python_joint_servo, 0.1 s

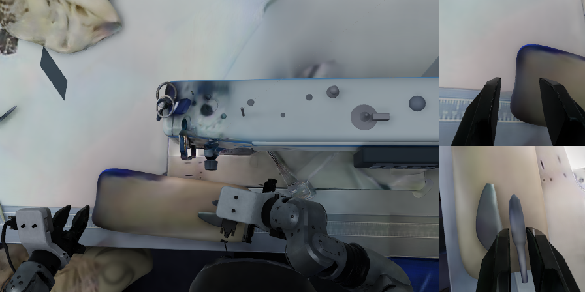R joints -34 -10 50 -36 -25 80 57, 169 63 48, 10 64 -76, 98 -18 -2, 13. L joints 60 61 35 -14 -77 8 -23, 145 342 65, 75 -11 -65, 4 -98 21, 33. Camera 152 3 861, 15 11 -98, 5 -99 -10
right.servo_j([-0.597, -0.170, 0.871, -0.630, -0.442, 1.397, 0.993])
right.gripper.move(0.013)
left.servo_j([1.054, 1.067, 0.608, -0.245, -1.337, 0.136, -0.403])
left.gripper.move(0.033)

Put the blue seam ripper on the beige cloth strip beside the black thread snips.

right.servo_j([-0.620, -0.094, 0.894, -0.552, -0.455, 1.407, 0.948])
right.gripper.move(0.006)
